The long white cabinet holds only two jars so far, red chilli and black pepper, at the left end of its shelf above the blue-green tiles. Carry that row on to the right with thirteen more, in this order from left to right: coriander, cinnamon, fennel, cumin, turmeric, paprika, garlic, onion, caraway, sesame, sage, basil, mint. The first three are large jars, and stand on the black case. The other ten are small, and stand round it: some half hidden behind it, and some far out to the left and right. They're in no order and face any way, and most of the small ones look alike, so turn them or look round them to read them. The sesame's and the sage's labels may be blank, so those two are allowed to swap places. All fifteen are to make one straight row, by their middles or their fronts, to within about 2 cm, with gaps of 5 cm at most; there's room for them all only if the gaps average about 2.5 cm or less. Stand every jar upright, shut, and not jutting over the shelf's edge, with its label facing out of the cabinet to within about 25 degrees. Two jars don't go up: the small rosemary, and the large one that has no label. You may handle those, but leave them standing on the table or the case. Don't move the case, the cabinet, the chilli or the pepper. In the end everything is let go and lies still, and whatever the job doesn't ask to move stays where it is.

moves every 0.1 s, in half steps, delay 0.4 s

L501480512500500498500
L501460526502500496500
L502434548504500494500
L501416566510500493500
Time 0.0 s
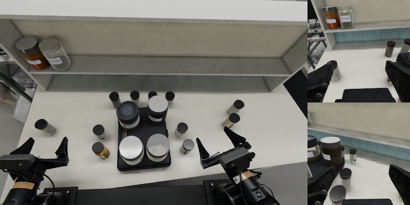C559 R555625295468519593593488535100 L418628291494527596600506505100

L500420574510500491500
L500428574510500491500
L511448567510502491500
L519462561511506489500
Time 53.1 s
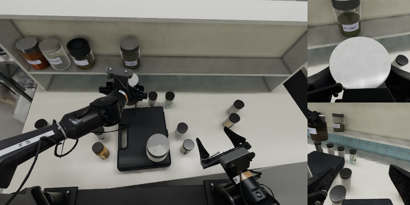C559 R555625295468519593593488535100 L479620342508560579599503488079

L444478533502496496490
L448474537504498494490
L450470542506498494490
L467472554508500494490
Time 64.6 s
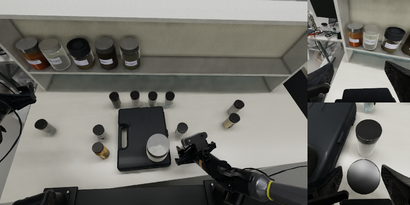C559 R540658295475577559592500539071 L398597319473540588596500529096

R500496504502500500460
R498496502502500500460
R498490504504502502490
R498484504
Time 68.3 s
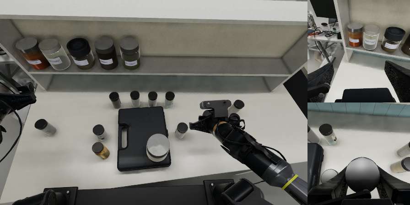C559 R557632316504576565599490504042 L398597319473540588596500529096

R518470577500510506490
R522474577500510506490
R522476577500510504490
R524478575500510504490
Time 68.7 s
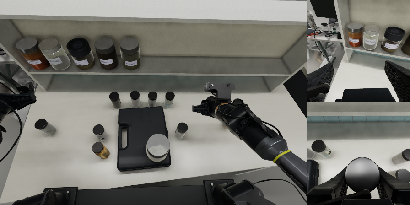C559 R560628326508576564600492498042 L398597319473540588596500529096

R526478575498508506490
R526476575500508506490
R526476575500508506490
R524482577500508506490
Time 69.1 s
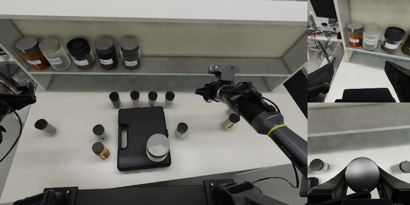C559 R564622341510576564599495491042 L398597319473540588596500529096

R524486579500506506490
R518494581
R512500583
R506508584
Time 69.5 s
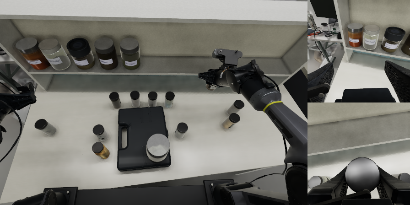C559 R567618351511577563599497486042 L398597319473540588596500529096

R504514584
R505512556
R505512550
R506510548
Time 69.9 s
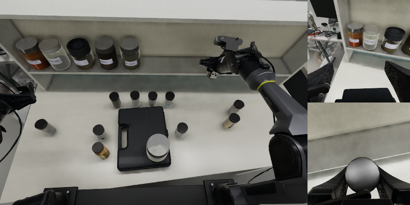C559 R569616366511577563599500484042 L398597319473540588596500529096

R505510550
R506510536
R506512530
R507514526
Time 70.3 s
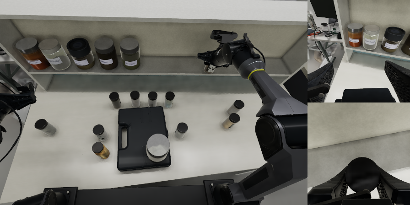C559 R569618376511578562599499484042 L398597319473540588596500529096

R505514524
R505514522
R505510522
R505510522
